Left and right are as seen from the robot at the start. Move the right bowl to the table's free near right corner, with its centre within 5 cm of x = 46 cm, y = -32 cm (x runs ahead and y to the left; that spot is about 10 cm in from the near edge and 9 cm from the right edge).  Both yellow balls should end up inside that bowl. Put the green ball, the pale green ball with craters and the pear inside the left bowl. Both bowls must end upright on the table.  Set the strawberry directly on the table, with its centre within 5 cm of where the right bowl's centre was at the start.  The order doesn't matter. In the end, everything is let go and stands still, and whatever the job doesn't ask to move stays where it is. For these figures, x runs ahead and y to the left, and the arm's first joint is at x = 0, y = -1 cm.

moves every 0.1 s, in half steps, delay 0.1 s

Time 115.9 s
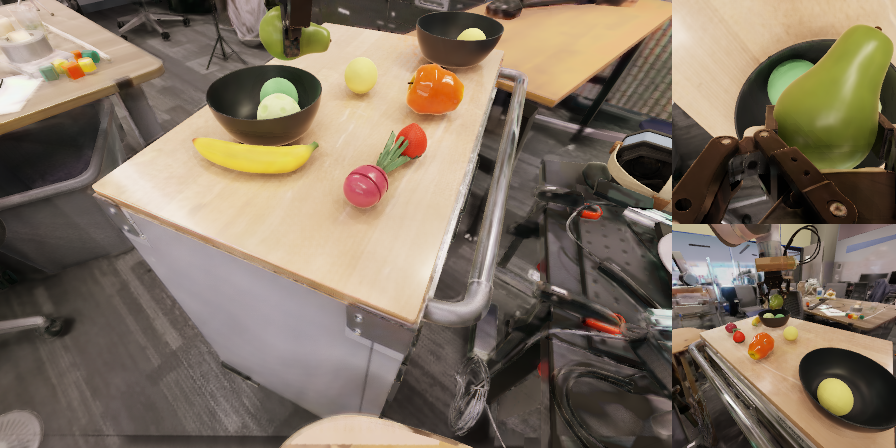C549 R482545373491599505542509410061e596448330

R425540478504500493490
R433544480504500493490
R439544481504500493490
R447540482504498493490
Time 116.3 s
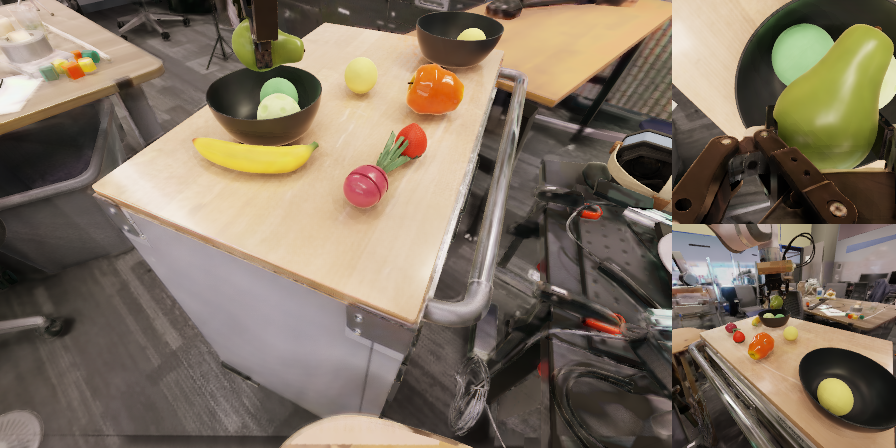C549 R473548371494600508541510409061e588453330

R457542482
R466544487
R473544486
R478542488
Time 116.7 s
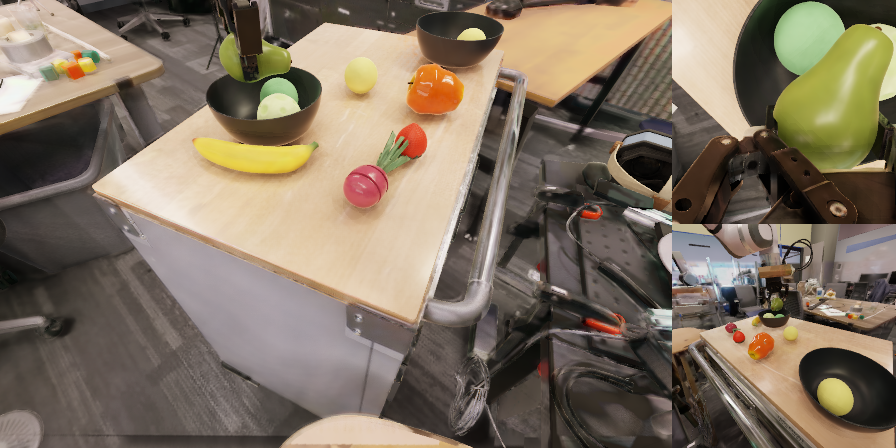C549 R469551370496600509541510409061e584457330

R478540488
R477540486
R477540486
R477536486
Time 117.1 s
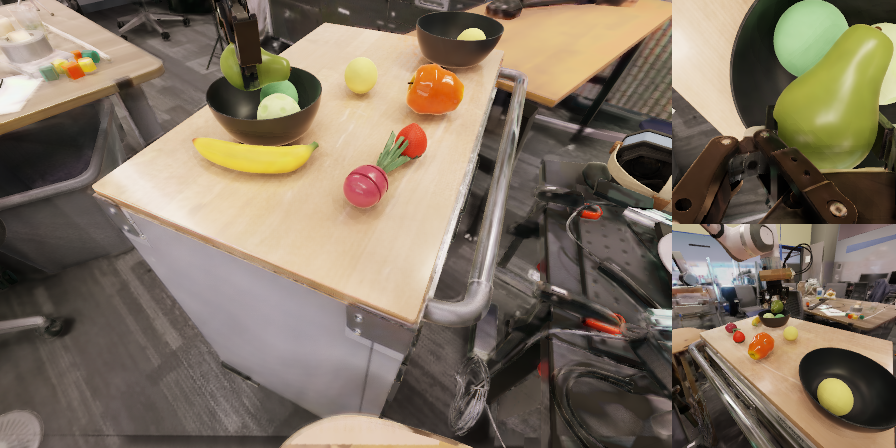C549 R469554370497600509541509409061e582459331

R477532486
R476526487
R478524488
R478522488
